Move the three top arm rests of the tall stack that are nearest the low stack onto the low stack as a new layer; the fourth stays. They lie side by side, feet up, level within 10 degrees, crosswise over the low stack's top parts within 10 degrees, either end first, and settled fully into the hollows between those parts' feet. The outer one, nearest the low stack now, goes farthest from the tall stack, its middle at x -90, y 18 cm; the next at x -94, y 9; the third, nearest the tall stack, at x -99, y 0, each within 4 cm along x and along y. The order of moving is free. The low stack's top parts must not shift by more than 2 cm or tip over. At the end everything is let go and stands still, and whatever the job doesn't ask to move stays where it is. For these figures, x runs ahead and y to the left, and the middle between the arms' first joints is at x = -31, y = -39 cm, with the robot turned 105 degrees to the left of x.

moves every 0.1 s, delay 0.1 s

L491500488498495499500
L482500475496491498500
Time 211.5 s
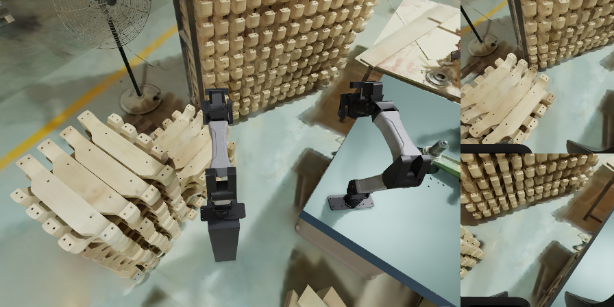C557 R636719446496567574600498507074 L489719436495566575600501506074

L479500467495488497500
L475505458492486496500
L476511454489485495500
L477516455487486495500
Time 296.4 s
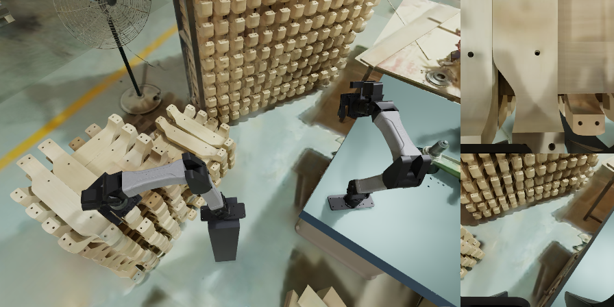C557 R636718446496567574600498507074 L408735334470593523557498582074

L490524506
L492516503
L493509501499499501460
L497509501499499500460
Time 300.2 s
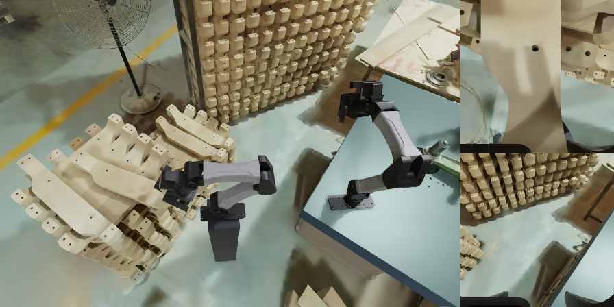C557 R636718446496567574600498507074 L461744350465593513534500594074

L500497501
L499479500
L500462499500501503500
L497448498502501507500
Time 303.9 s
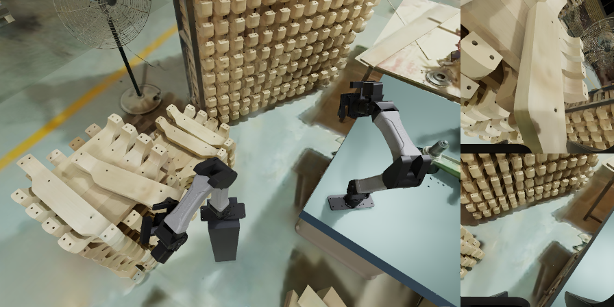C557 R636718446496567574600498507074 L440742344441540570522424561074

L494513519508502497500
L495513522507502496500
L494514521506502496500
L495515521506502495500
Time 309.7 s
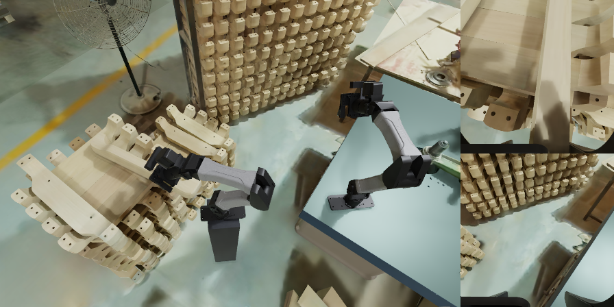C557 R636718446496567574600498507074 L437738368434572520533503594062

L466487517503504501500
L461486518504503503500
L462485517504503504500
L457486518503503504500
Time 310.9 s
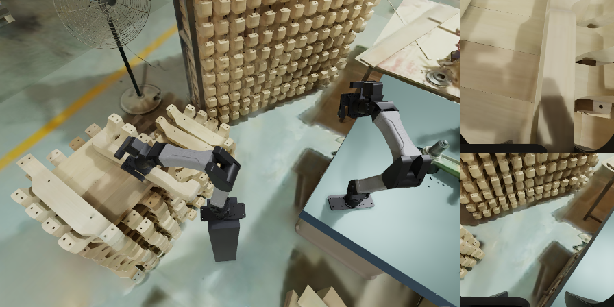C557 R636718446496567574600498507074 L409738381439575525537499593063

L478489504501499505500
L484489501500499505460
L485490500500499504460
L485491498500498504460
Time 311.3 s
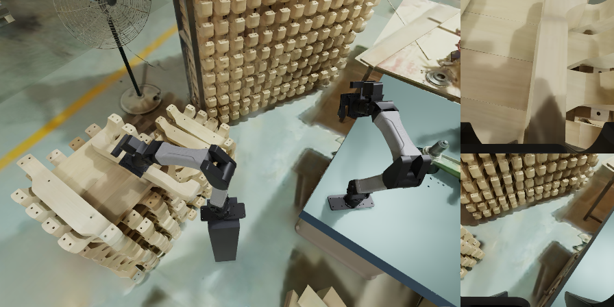C557 R636718446496567574600498507074 L407738383439575527539498592044

L485491494499496504462
L486491495499498504463
L487491495499498504463
L488475498499498505490
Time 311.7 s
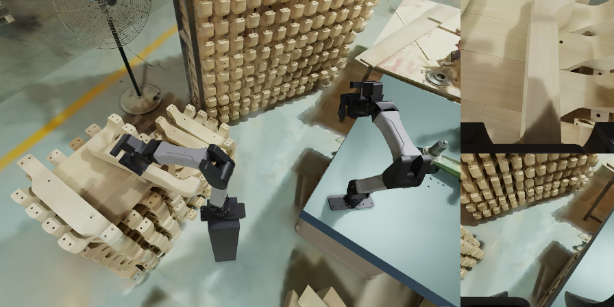C557 R636718446496567574600498507074 L405738383439575526537498593037

L489459500500499505490
L490443504500500505490
L492429509502501506490
L496422522504506508490
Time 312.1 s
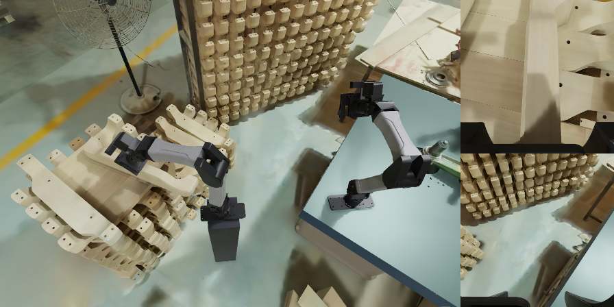C557 R636718446496567574600498507074 L403736382442579521536501593037

L497432525507507511490
L498432534509510512490
L503438546509514511490
L507439555509517510490
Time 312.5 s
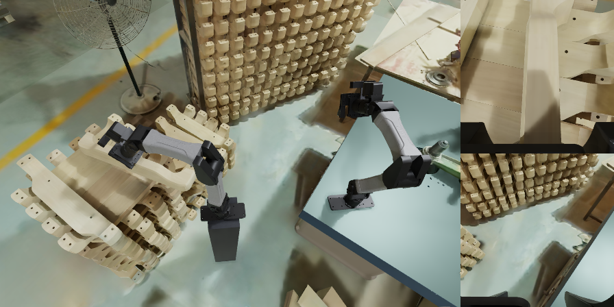C557 R636718446496567574600498507074 L402724383445581518536504593037

L505446547510515511490
L506447543511515512490
L508450545511513511490
L511450552510513511490
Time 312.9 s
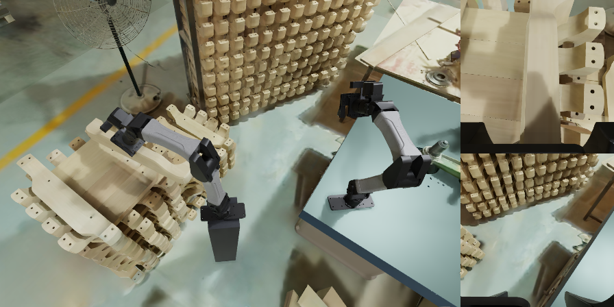C557 R636718446496567574600498507074 L404720394448582524546504589037

L512450558511513511490
L517451563512512511490
L520453563514508511490
L520455559513505510490
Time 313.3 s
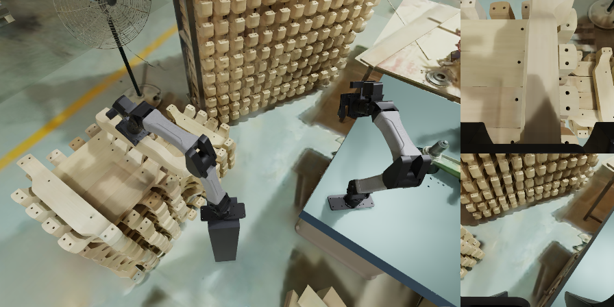C557 R636718446496567574600498507074 L408718406451583527555505583037

L514456542513502510490
L512457540513500510490
L514457542513499510490
L515456548513499511490
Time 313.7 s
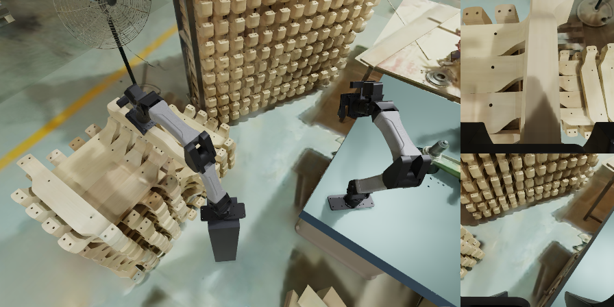C557 R636718446496567574600498507074 L414718418453584529558505581037

L512455542514500511490
L516455546515501510490
L518456546515501509490
L518456549514499509490
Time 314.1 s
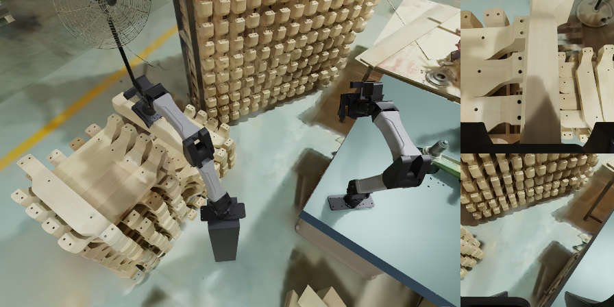C557 R636718446496567574600498507074 L417718429452583528558507581037

L514457539515499509490
L516463539515500508490
L516469538515499507490
L514470540515499507490
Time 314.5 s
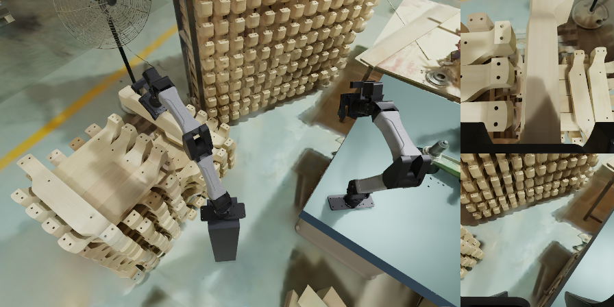C557 R636718446496567574600498507074 L422719439452583528559507581037

L510477542517499506490
L510483543519500506490
L509485542521500506490
L505490544522500506490
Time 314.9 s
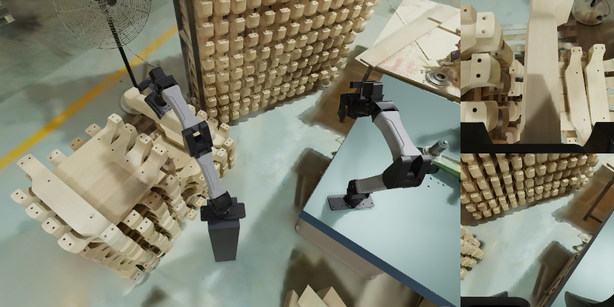C557 R636718446496567574600498507074 L425727447453584526557506582037

L504489544523500506490
L502487547525500506490
L501476544525501507490
L502477547526501506490
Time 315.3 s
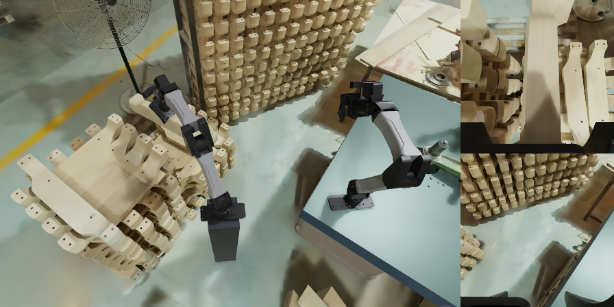C557 R636718446496567574600498507074 L426740451455585526555504583037

L503480550526502505490
L505488554526502504490
L506482550524503504490
L507487549524504503490
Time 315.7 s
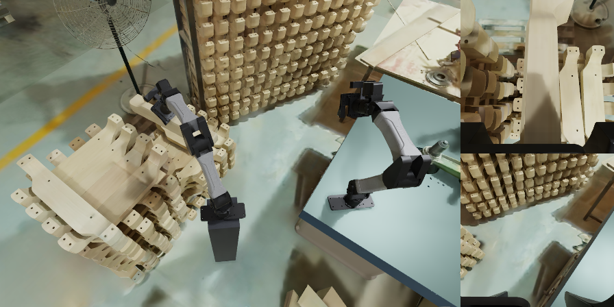C557 R636718446496567574600498507074 L425747455453584529553500585037

L507488549525504503490
L505491551526504503490
L503480549525504503490
L502481549525505504490
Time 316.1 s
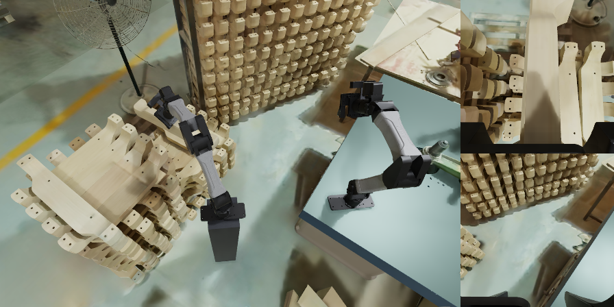C557 R636718446496567574600498507074 L426761459455584531553497585037

L501482548526505504490
L499487549527505504490
L499478547525505504490
L498482546525505504490
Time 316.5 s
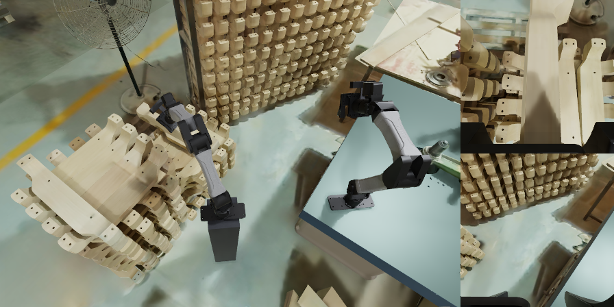C557 R636718446496567574600498507074 L426772462457584534553493585037

L497483545525505504490
L494487545526505504490
L494478545526505504490
L492481545526505504490
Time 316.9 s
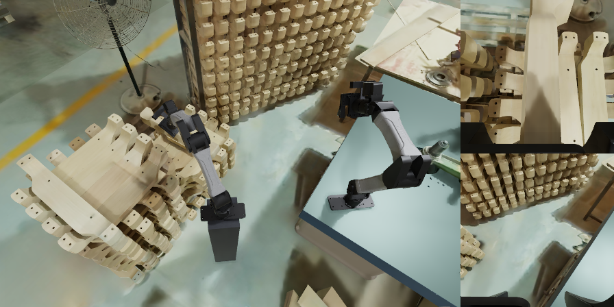C557 R636718446496567574600498507074 L427783463459584536554491584037

L491482545526505504490
L489486547526505505490
L490476547526505505490
L491478547525506505490
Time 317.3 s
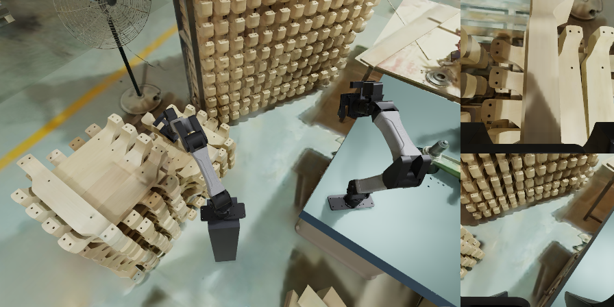C557 R636718446496567574600498507074 L425795463459583538553488584037

L491480548526506504490
L489485551527507505490
L490476550526506505490
L491478548525506505490
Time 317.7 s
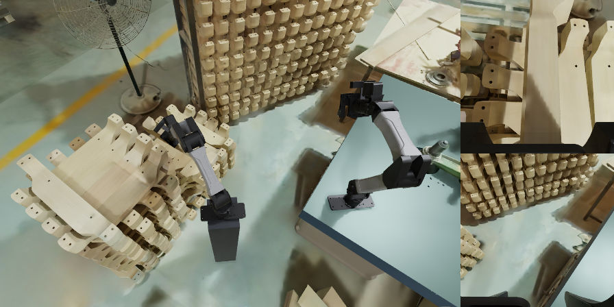C557 R636718446496567574600498507074 L424807463460583540553485583037

L491480549525507504490
L489483553527507505490
L488487554528507504490
L487487555528507504490
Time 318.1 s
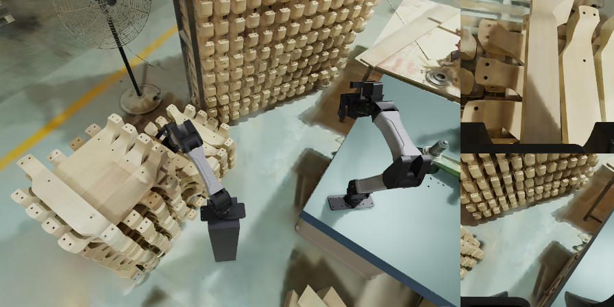C557 R636718446496567574600498507074 L424820462462583542553483583037

L485477558529507504490
L484457563529506506490
L482438568530506507490
L480426573530506509490
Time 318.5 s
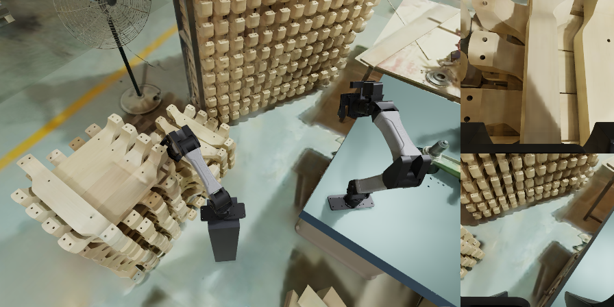C557 R636718446496567574600498507074 L426836457466585540552482583037

L479423574531506509490
L481425571530506508490
L484428566528506507490
L487432560526506507490
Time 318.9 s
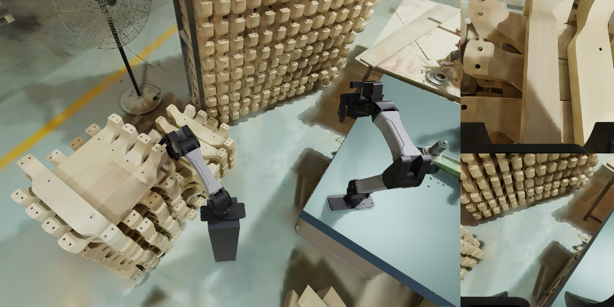C557 R636718446496567574600498507074 L424833462464582545553478582037

L487437552522505507490
L486442543519504507490
L486462537517502505490
L486482533517501504490
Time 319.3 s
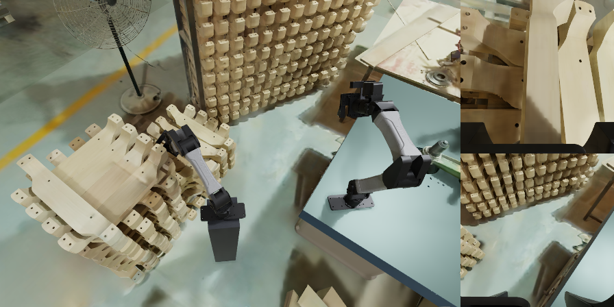C557 R636718446496567574600498507074 L423829468466577554555470578037

L486492527515501504490
L489514518513500502490
L494538509510500499490
L500549499505500497490
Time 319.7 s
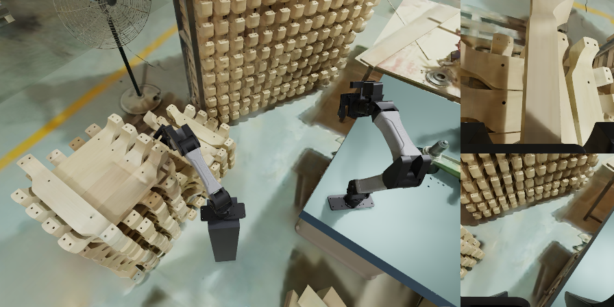C557 R636718446496567574600498507074 L419821479464566566557460572037

L505563488502499495490
L506565483500499494490
L504553487501498495490
L501542493505499496490
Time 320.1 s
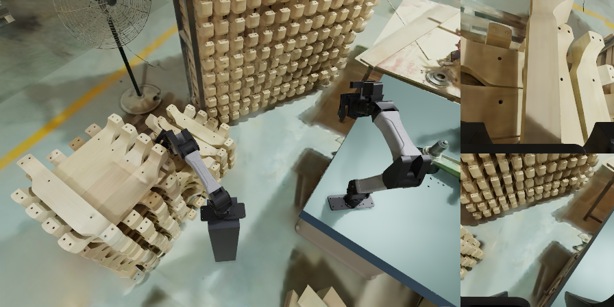C557 R636718446496567574600498507074 L419832479466565567556457570037

L500531499508499496490
L501527501508499497490
L506528500509500495490
L509528499509500493490
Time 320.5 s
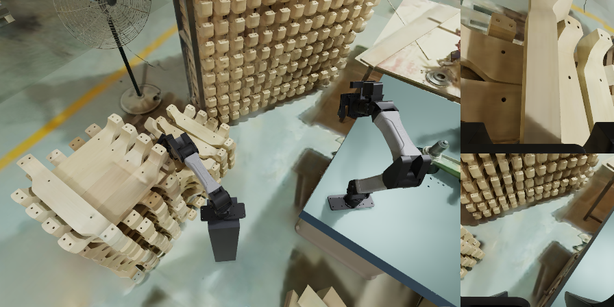C557 R636718446496567574600498507074 L418839479467564569553452570037

L510528499509501493490
L511528497507501494490
L512527497508501494490
L515527499509502494490
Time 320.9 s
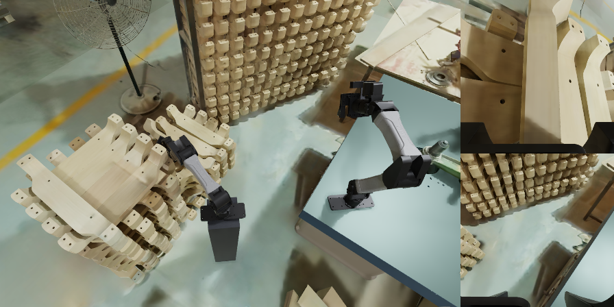C557 R636718446496567574600498507074 L417841480469561573549445567037

L516526501511502493490
L517523502511503493490
L517519502509504495490
L518516501508504497490
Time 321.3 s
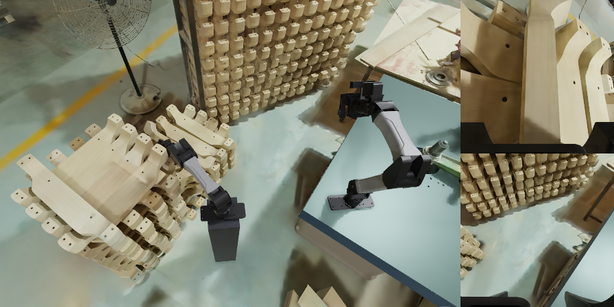C557 R636718446496567574600498507074 L417845480470559575544438566037

L517513501507505498490
L517513501506505498490
L517513501506505498490
L517513501506505498490
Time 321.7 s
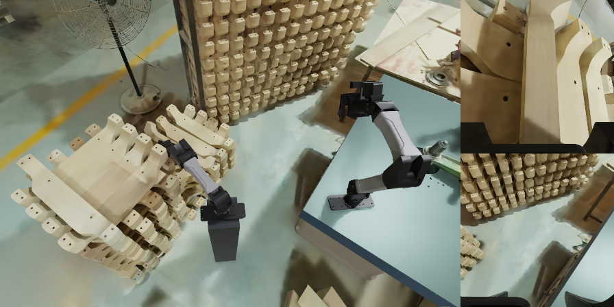C557 R636718446496567574600498507074 L417845480470558576543437565037

L517512501505505499490
L517511501504504499490
L516510500502504500490
L515509500500504499490
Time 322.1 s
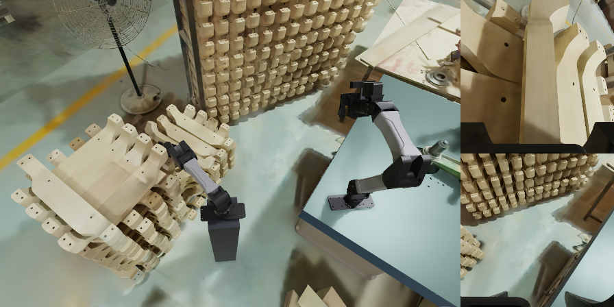C557 R636718446496567574600498507074 L417846481471554579543434561037

L514509499499504499490
L513509499498503499490
L512509498498503499490
L511508498498502499490
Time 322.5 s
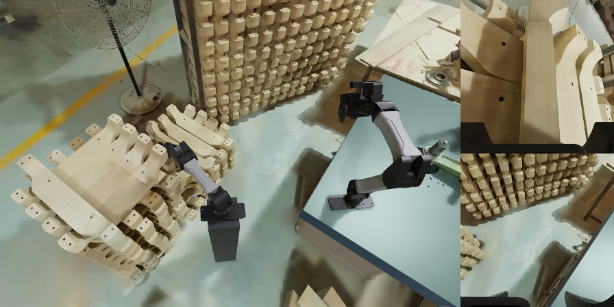C557 R636718446496567574600498507074 L418846481471552580544432559037

L510508498497502499490
L509508497497502499490
L507508496497501499490
L505508495497500498490
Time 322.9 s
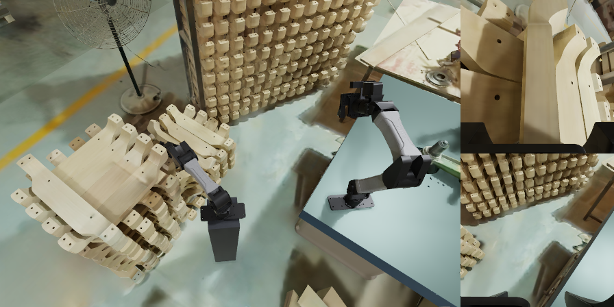C557 R636718446496567574600498507074 L419846482472552581545432559037

L505508495497500498490
L505508495497500498490
L504507495497500498490
L504507495497500498490
L504507495497500498490
L504507495
L504507495
L504507496
L504507496
L504507496
L504507496
L504507496
L504506496
L504506496
L503506496
L504506496
L503506496
L503506496
L503506496
L503506496
L502498498498500499518
L500490500498500499518
L495493492493500503525
L478493483489497508509
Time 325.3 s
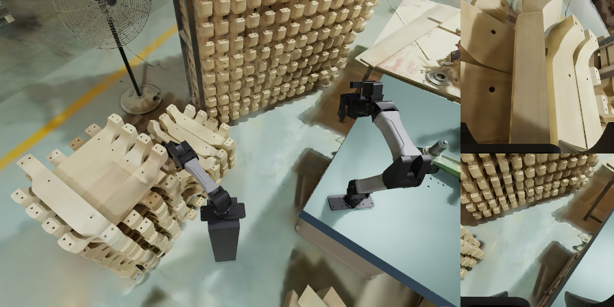C557 R636718446496567574600498507074 L424847482477553581546432557057

L458490476486494514508
L444490471484491518505
L437490468483490521507
L431490466483488523500
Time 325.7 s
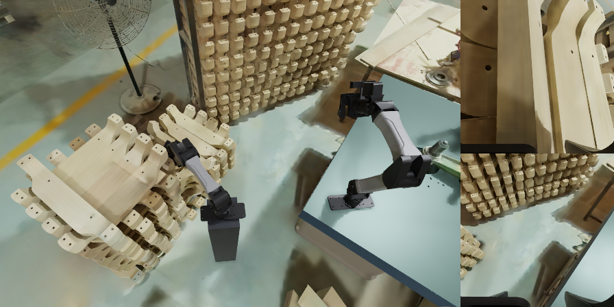C557 R636718446496567574600498507074 L429849479483561578552439559070

L431487472487486521500
L431482480492485518500
L433480484495484516500
L431480481493484518500
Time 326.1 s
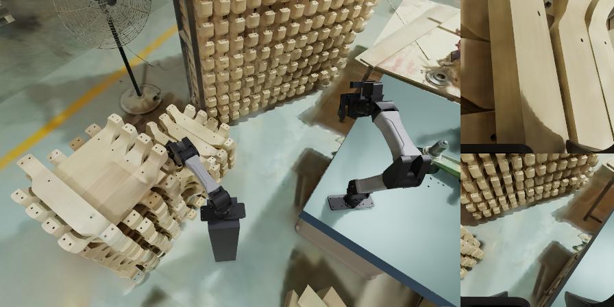C557 R636718446496567574600498507074 L429851474482567572560450562073

L431480481494484518500
L432480482494483517500
L432480483495483516500
L430481480493483518500
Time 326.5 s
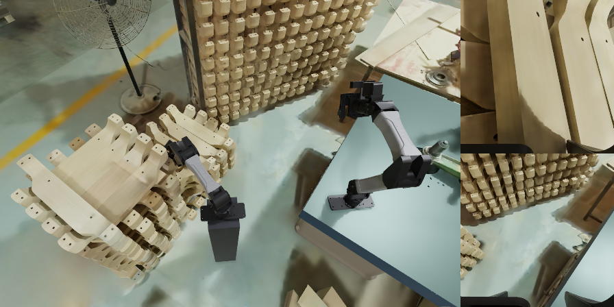C557 R636718446496567574600498507074 L429851473481568571562452562073

L430481480493483518500
L431481480493483517500
L431481480494482517500
L431482480494482516500
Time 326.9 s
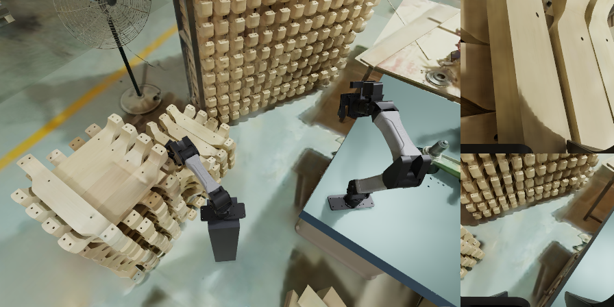C557 R636718446496567574600498507074 L429851473480568570563454563073

L431482480494482516500
L431482481495482516500
L436480482493483517500
L441480482493483517500
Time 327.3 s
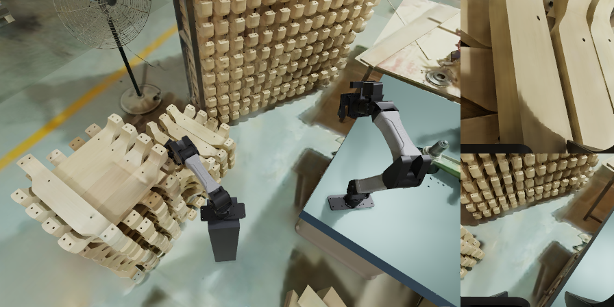C557 R636718446496567574600498507074 L426850472477569568564458564073

L455472485492485516500
L477469489492489513500
L495466486490491510500
L505464484489492508500
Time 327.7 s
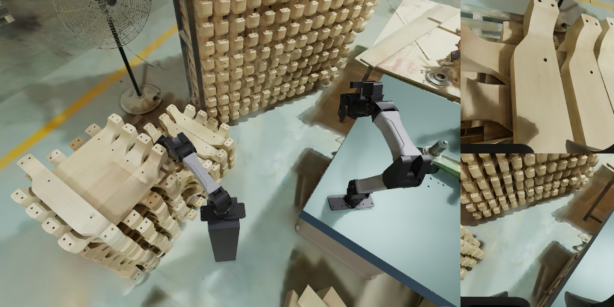C557 R636718446496567574600498507074 L414837471463567565564468570072

L512462479488494507500
L515460476488495507500
L520460472488498506500
L525462469488500505500
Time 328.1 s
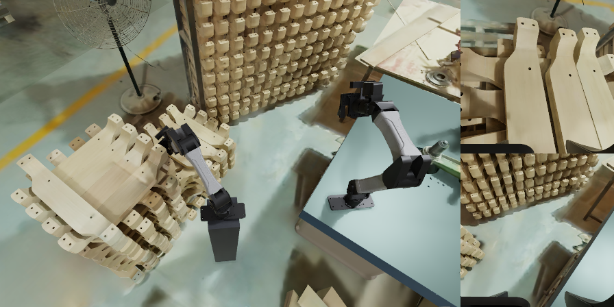C557 R636718446496567574600498507074 L421818470462567563568474568072

L529464467487501504500
L531465466487502504500
L532466467486503504500
L532466466486503504500
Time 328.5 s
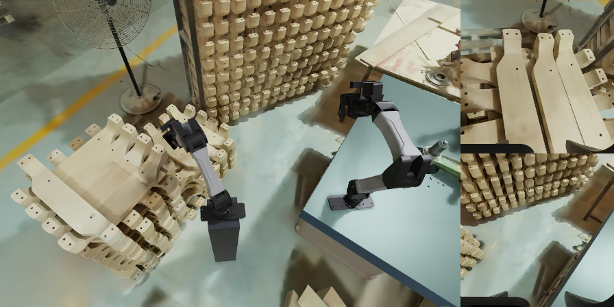C557 R636718446496567574600498507074 L432798465465568565576480562072

L532467466485503503500
L532468464485503503500
L532470463484503503500
L533472461483503503500
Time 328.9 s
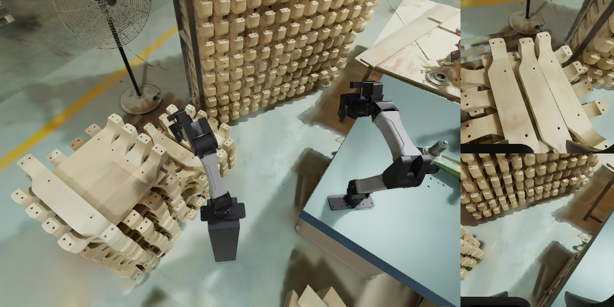C557 R636718446496567574600498507074 L445778462471568567584485552072

L533473461482503503500
L532474460481502503500
L531474459481502503500
L529473460481502504500
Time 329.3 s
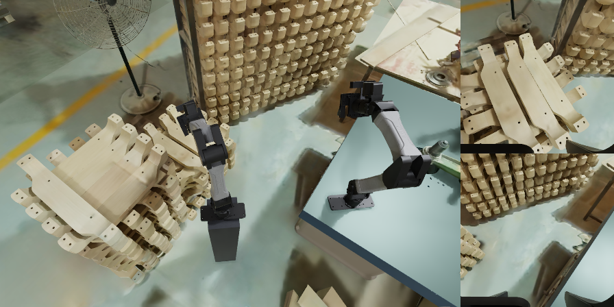C557 R636718446496567574600498507074 L459760456477570567590489542072

L527467464482502505500
L526461468484502506500
L513477475486499505500
L499497479487495504500
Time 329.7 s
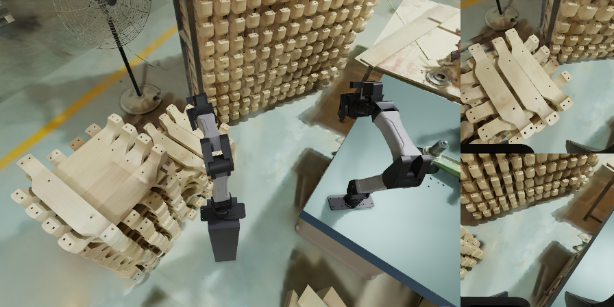C557 R636718446496567574600498507074 L471746450483574565594493533072

L488515482487492504500
L486522484487492504500
L485518489489492504500
L484517492491491504500
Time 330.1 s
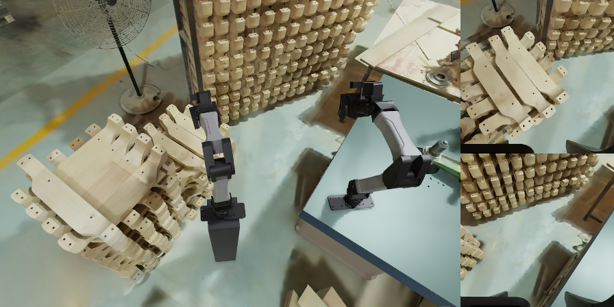C557 R636718446496567574600498507074 L475741447485577563595494529072

L485515494492492504500
L487512497495493504500
L490506499497495503500
L493500501500496502500
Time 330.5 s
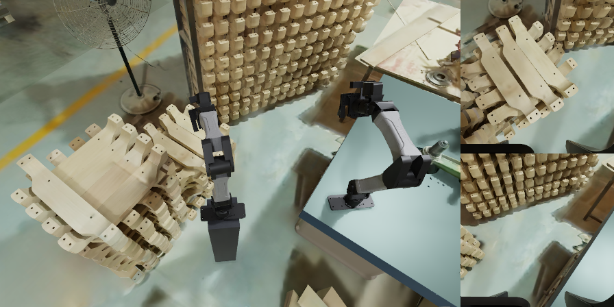C557 R636718446496567574600498507074 L472745445480581556594500533072

L496498502
L499499502
L500499502
L501499502
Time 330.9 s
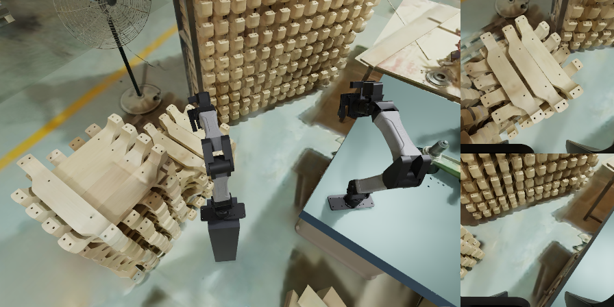C557 R636718446496567574600498507074 L471745444477580555593502536072

L501499502
L501499502
L501500502
L501499502
L501499502
L501500502
L501499502
L501500502
L501500502
L501500502
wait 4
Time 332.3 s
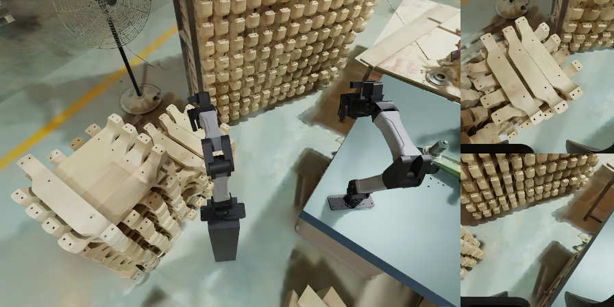C557 R636718446496567574600498507074 L471745445477580556593501536072

hold
hold
hold
hold
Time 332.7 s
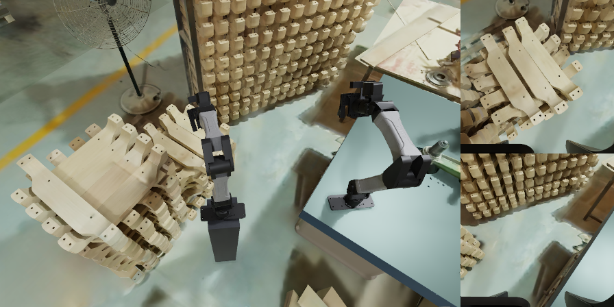C557 R636718446496567574600498507074 L471745445477580556593501536072

done
